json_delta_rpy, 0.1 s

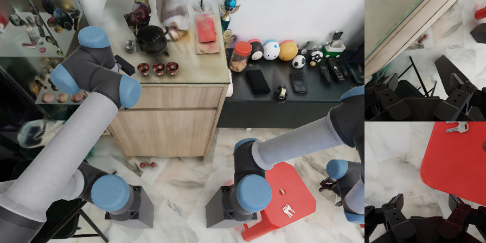R 37 -705 88, -16 9 -98, 77 63 -7, 75. L 324 253 442, -3 1 -100, -67 -74 1, 85. Camera -152 18 1104, 51 -2 -86, 0 -100 2

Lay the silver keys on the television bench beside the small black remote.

{"right": {"position": {"x": -3.3, "y": 22.8, "z": -0.6}, "rotation": {"roll": 0.9, "pitch": -0.1, "yaw": 0.1}}}
